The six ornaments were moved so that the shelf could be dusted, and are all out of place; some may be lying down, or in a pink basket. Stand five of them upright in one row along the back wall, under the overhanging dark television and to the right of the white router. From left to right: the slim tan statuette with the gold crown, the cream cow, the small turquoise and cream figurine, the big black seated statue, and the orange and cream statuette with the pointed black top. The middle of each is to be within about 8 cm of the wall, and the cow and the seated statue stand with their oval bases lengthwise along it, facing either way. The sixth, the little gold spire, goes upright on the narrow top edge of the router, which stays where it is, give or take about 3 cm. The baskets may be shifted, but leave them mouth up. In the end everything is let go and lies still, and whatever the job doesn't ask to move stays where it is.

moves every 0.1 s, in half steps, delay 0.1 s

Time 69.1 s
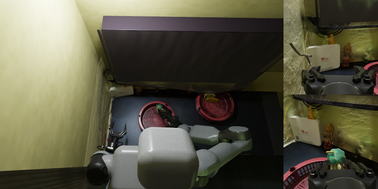C569 R530844363452551571583501556036e631744285 L457833329518526595598501481089e434762184

R512480555
R510490553502504500490
R512498565
R513492581502504500490
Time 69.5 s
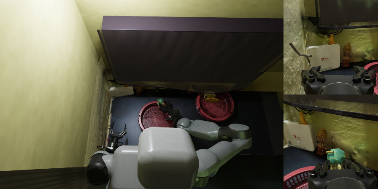C569 R532841374453551572584501554036e630743287 L457833329518526595598501481089e434762184

R514504579
R511516573502504500490
R512522567
R508528564
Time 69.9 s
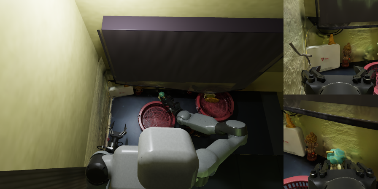C569 R535843388455551574586500552036e626745292 L457833329518526595598501481089e434762184

R509538563502504500490
R509542563
R501532538e470516526
R504530534500504500490e470516524
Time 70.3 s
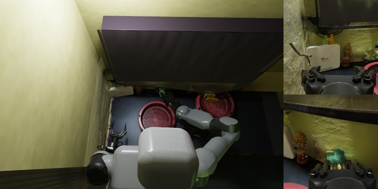C569 R537851401457550575587500550036e619750298 L457833329518526595598501481089e434762184

R504534536
R504534536
R503530526
R501520516
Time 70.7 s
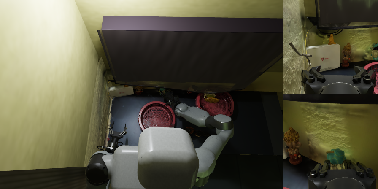C569 R538857406458550575587500549036e614752301 L457833329518526595598501481089e434762184

R500516512500502502490
R502518510
R503518508
R503516506
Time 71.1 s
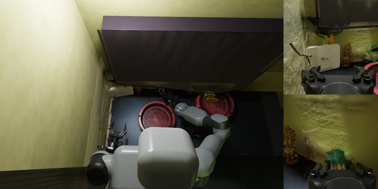C569 R538861409458550576587500549036e610755302 L457833329518526595598501481089e434762184

R501512506
R501510506
R501510506
R503510506
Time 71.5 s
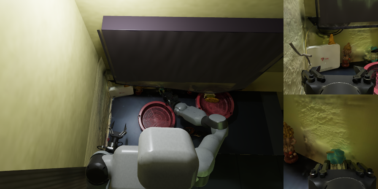C569 R538862410458550576587500549036e609757303 L457833329518526595598501481089e434762184

R503510504
R502504502
hold
hold
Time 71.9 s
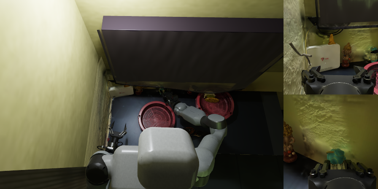C569 R538864410458550576587500549036e608758303 L457833329518526595598501481089e434762184

hold
R502500502500502500526
R502500502500502500526
R500502500500502500523
R500502498500500500507
R497502496
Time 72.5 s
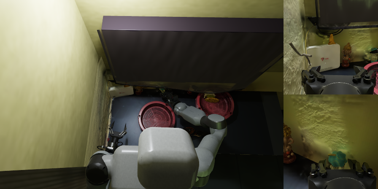C569 R538863411459550576588500548061e607758303 L457833329518526595598501481089e434762184

hold
hold
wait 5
R516490477500498498517
R532480453500496498517
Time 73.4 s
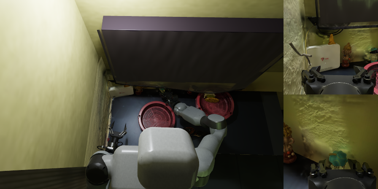C569 R538863409458550576588500548063e609757302 L457833329518526595598501481089e434762184

R546476451499498496511
R555478455499496494500
R552480452499492494500
R560484450499490492500
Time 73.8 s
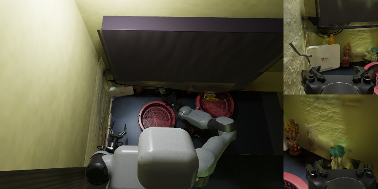C569 R545859399456551574586498552077e618751297 L457833329518526595598501481089e434762184

R545490465499494494500
R547490467499494494500
R549490459499490492500
R565490454498490490500
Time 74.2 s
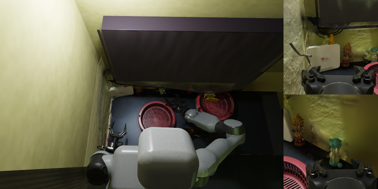C569 R553858390454554570582495558077e626745292 L457833329518526595598501481089e434762184

R549492469499494492500
R547492469499494492500
R547490459499490492500
R562492452496490491500
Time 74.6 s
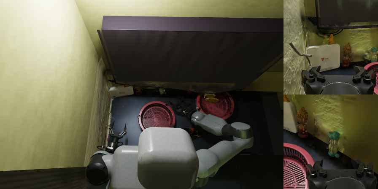C569 R561856382452557566577492563077e632739287 L457833329518526595598501481089e434762184

R549492469499494492500
R550490471499494494500
R550490460499490492500
R565490456498490490500
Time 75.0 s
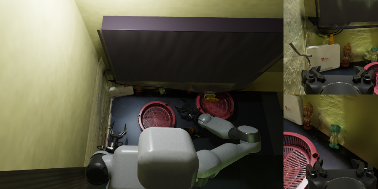C569 R570855373450561562572489569077e636733281 L457833329518526595598501481089e434762184

R547492469499492494500
R548490471499494494500
R552490462499490492500
R563490454498490490500
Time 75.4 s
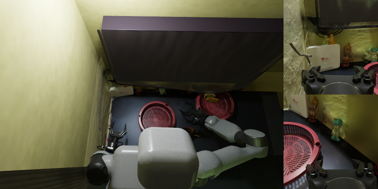C569 R579854365448564557566487574077e640728275 L457833329518526595598501481089e434762184

R549492469501494492500
R545490469501494494500
R550490460499490494500
R563490454498490490500
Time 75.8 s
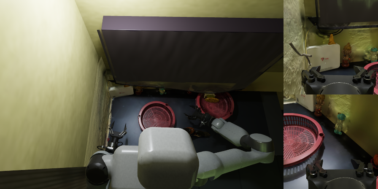C569 R588852356448567553559484579077e643723269 L457833329518526595598501481089e434762184

R552492470499494492500
R548492471499494494500
R550492462499490492500
R565494454498492490500
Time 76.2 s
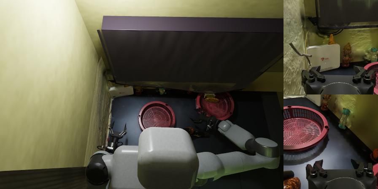C569 R597851348447570547552483583077e645719263 L457833329518526595598501481089e434762184

R550494471501496492500
R549496467499494492500
R551496458499490492500
R565498454498490490500
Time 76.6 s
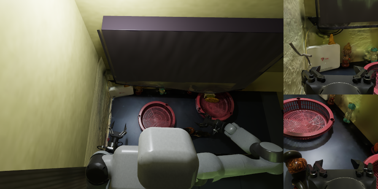C569 R607850338448574543545481587077e646716257 L457833329518526595598501481089e434762184

R549498467499494492500
R545500467499494492500
R549504459499490492500
R560506450498490490500
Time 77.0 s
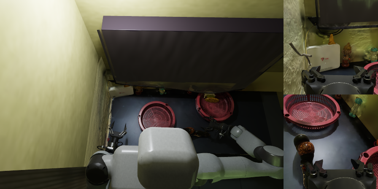C569 R614850331449577539538480590077e646713254 L457833329518526595598501481089e434762184

R546506461499494492500
R542514460499494492500
R544522453499490492500
R551526446496488491500
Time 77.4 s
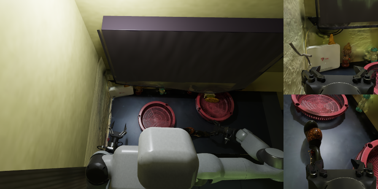C569 R622852322450580535531479593077e646712252 L457833329518526595598501481089e434762184

R538520461497492492500
R525522471499494494500
R522528474499494494500
R521528472497494494500
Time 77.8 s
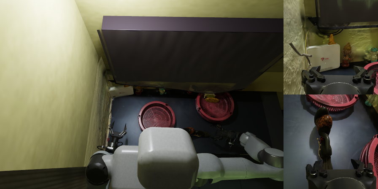C569 R629857314452582530524479595077e646713252 L457833329518526595598501481089e434762184

R516522477
R513518483500496498500
R510514486
R507514495500498498500
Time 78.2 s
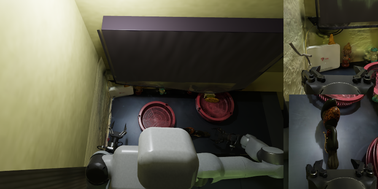C569 R632861310453584528520479596077e646714255 L457833329518526595598501481089e434762184

R504514497
R502512498
R502512498500500498500
R502512498
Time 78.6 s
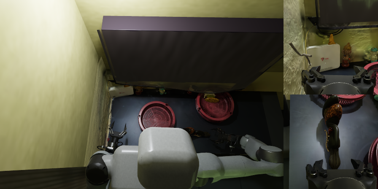C569 R632863309453584527519479596077e646716256 L457833329518526595598501481089e434762184

R502512498500498498500
R504510497
R502506500
hold
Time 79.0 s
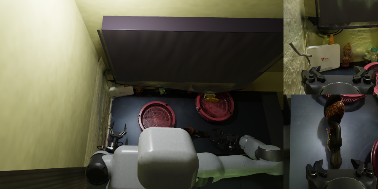C569 R632865308453584527518480596077e646717258 L457833329518526595598501481089e434762184

hold
R504500501
R504500501
R502500502
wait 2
R490524510
R481544516
R477536510
R483532505
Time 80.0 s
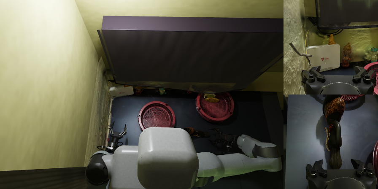C569 R630870310453584527518479596077e645720261 L457833329518526595598501481089e434762184

R489532508500502498500
R485532509
R485524507
R491520506
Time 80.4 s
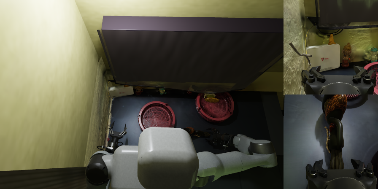C569 R627875312454585527518479596077e643725265 L457833329518526595598501481089e434762184

R495516505
R497514505
R497512505
R496510503
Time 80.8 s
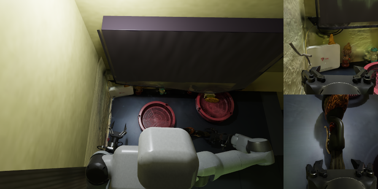C569 R625878312454585527518479596077e643727267 L457833329518526595598501481089e434762184

R497510505
R499510504
R501508504
R500504502e501504492
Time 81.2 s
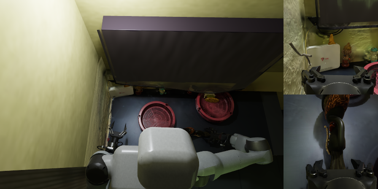C569 R624880313454585527518479596077e642729268 L457833329518526595598501481089e434762184

Re502502489
hold
R504500497
hold
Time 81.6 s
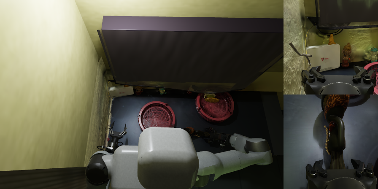C569 R624880313454585527518479596077e642729267 L457833329518526595598501481089e434762184

R502500500500500498460
R502500502500500498460
R499498504500500500460
R499498504500500500460
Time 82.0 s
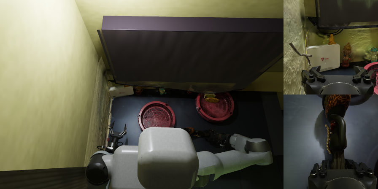C569 R624881313455585526518480596037e642729267 L457833329518526595598501481089e434762184

R501498504500500500463
R501498504500500500463
R501498504500502500463
R501498504
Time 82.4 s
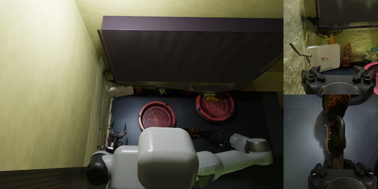C569 R624881312455585526518480596037e642729267 L457833329518526595598501481089e434762184

R499498504
R499498504
R499498504
R499498506
R499498506
R499498506
R501498506
R499498506
R499498504
R501498504
R501498504
R499498504
R501498504
R501498504
R499498504
R501498504
R501498504
R501498504
R501498504
R499498504
R499500504
R501500504
R501498504
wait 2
R499480504500500490490
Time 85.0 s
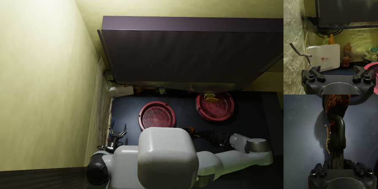C569 R624881312455585526519480596037e643728266 L457833329518526595598501481089e434762184

R497460505498498478490
R489440520499490474490
R486432533501484471490
R478430547503480471490
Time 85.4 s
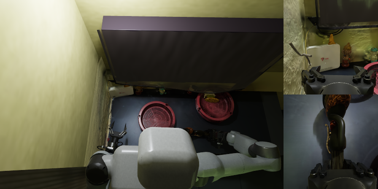C569 R625874313469593522510480598037e645719260 L457833329518526595598501481089e434762184

R473432552503478471490
R467436553506476475490
R463440553506474475490
R460446548506474475490
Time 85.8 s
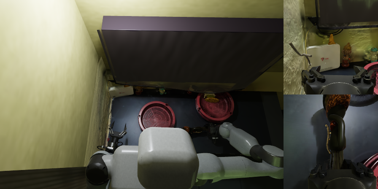C569 R621862321487597519489480597037e646714254 L457833329518526595598501481089e434762184

R456448547508472476490
R451452541508470478490
R448454540510470478490
R445458534510470478490
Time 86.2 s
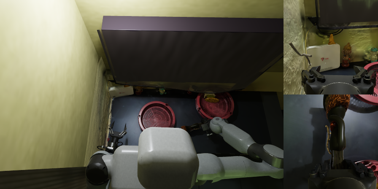C569 R615853329502598522466480592037e646714255 L457833329518526595598501481089e434762184

R443460531510470478490
R442462525513468479490
R440466519513468481490
R441470509513470481490
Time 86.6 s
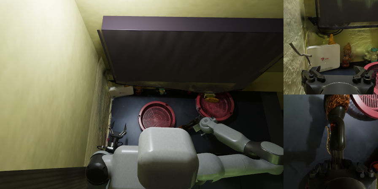C569 R605844334514594533441481579037e645715260 L457833329518526595598501481089e434762184

R440472505515470481490
R438476497515470481490
R441480488515470483490
R442482482517470483490
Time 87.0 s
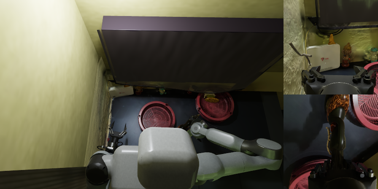C569 R596839336519587545426483565037e645718264 L457833329518526595598501481089e434762184

R445484475517470483490
R443488468518470485490
R447488465520472486490
R450492458520472488490
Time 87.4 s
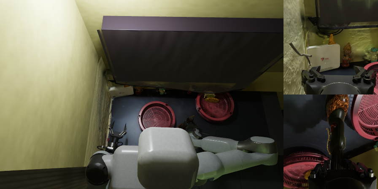C569 R587835333519576562412486545037e643722268 L457833329518526595598501481089e434762184

R453494452520472488490
R464498458522476488490e495552472
R474502466522478488490
R493506495526484487490
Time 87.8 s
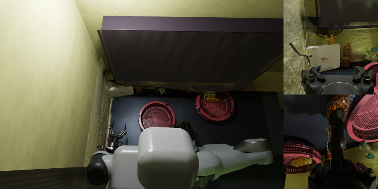C569 R579832327513562578404489524037e642729267 L457833329518526595598501481089e434762184

R504506522528488489490e494548456
R513502548529494491490
R519502558525498491490
R514498556521500492490
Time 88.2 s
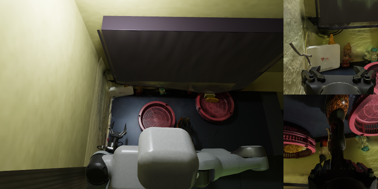C569 R581832335511543590401495515037e640739260 L457833329518526595598501481089e434762184

R511494561519500494490
R513494569519500494490
R512490565520500496490
R511490561518500497490e488530488
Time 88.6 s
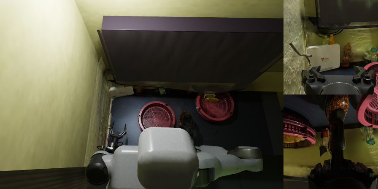C569 R585832347513531594401498514037e638745259 L457833329518526595598501481089e434762184

R512494553514500497490
R511494549511500496490
R508492541510500498490
R504490536510500498490
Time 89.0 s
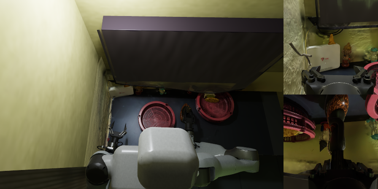C569 R587832355514525596401500514037e637749258 L457833329518526595598501481089e434762184

R504488532510500500490e491518485
R503492526508500501490e492518481
R504492520
R503494514
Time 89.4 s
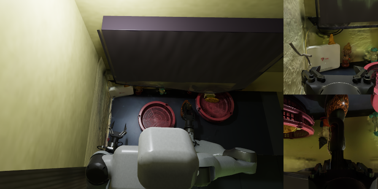C569 R588831360514521597401500514037e635751256 L457833329518526595598501481089e434762184

R501492514504500499490
R501490516e492514481
R499488518506500501490e492516477
R503490514506500501490
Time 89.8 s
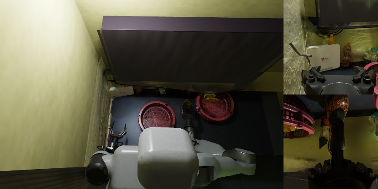C569 R589831363514519597401500514037e634753255 L457833329518526595598501481089e434762184

R501494508
R497490507
R497490507e496508489
R497490505e496506489
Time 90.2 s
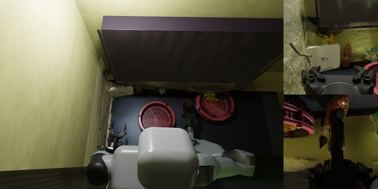C569 R589832363514519597401501514037e634754253 L457833329518526595598501481089e434762184

R499490504
R498492502
R497490505
R497490505
R497490505
R497498505498496500490
R497506505492494501490
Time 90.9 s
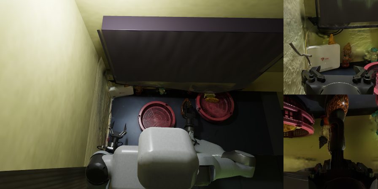C569 R589832363514520597401501514037e634754252 L457833329518526595598501481089e434762184

R501508504490494502490
R501500504494496501490
R501498504496498501490e503496481
R499500504494496501490e502498477
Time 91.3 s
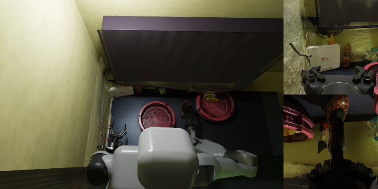C569 R589835363510526596401501510037e635751252 L457833329518526595598501481089e434762184

R500502502494498503490
R500504500494498501490
R498502502494496501490
R499496504
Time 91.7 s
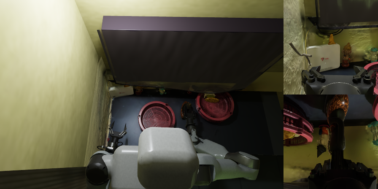C569 R588837363508533594400501508037e636751250 L457833329518526595598501481089e434762184

R501492506e501500492
R499492504e499504492
R498494502
R496494503
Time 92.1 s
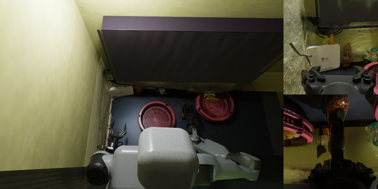C569 R589837364507533594400501508037e636750249 L457833329518526595598501481089e434762184

R496492503
R496492503
R496494503
R497494505
R497492505
R498492502
R498494502
R499494504502500500540
R499492504502500500540
R498496502502500502540
R498502498500500502529
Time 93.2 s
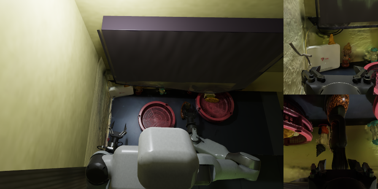C569 R589836364507532595400501507067e636750249 L457833329518526595598501481089e434762184

R499504496498500500515
R499504496498500500507
R499504496
R501504496
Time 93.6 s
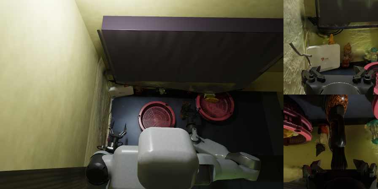C569 R588836364507532595400500507089e637749249 L457833329518526595598501481089e434762184

R501504496
R501504496
R497506496498484498500
R495508495496468499500
R513508496495464495500
R516504497497462494500
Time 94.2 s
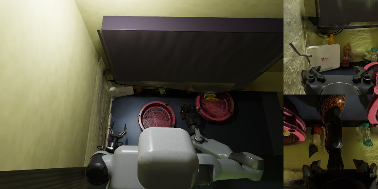C569 R586836364492533594400499491089e639745249 L457833329518526595598501481089e434762184

R514504497497462494500
R516506499497464494500
R514506499497464494500
R512506500497464494500
